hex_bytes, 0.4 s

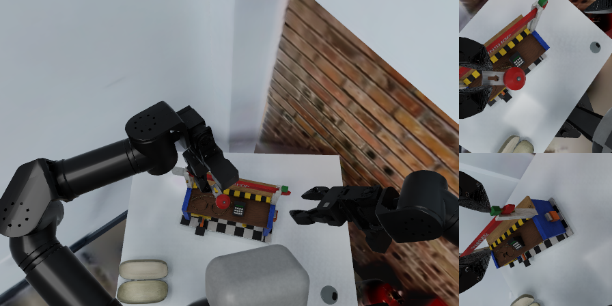R 203 896 251, -47 85 25, -64 -12 -76, 56. L -25 874 294, 16 96 -21, -81 1 -58, 21. Camera 1248, 2 91 41, 100 -2 0

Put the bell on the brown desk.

A3C5E78297C57CB7AE64470490782F85D62597FFFF
